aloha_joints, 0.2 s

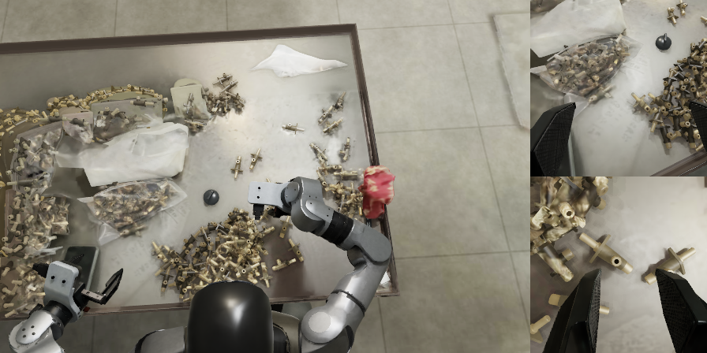R joints -67 -48 46 -14 14 68 63, 295 -69 60, 14 38 -91, 98 -16 8, 37. L joints 37 64 100 -38 -59 85 -64, 161 272 206, 73 -33 -60, -39 -92 3, 82. Camera 61 -49 985, 31 -1 -95, -7 -100 -1
[0.638, 1.111, 1.753, -0.658, -1.026, 1.488, -1.113, 1.00, -1.170, -0.839, 0.798, -0.251, 0.237, 1.184, 1.100, 0.45]

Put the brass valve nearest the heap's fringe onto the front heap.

[0.638, 1.111, 1.753, -0.658, -1.026, 1.488, -1.113, 1.00, -1.133, -0.763, 0.631, -0.035, 0.289, 1.332, 1.034, 0.44]
